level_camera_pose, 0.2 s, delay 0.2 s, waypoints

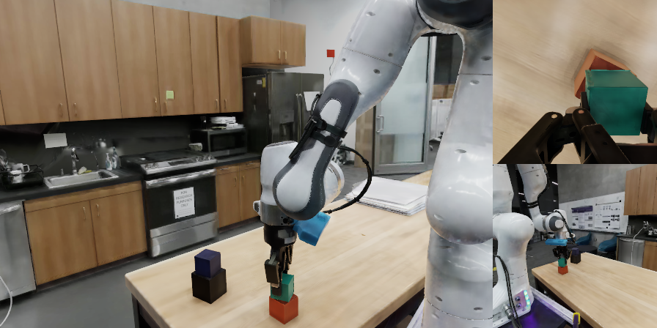R 69 444 718, 0 100 -1, -40 -1 -92, 45. Camera 521, -1 20 98, 100 3 0
R517611429500600499460499408045

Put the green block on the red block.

R517613429500600500460500409005
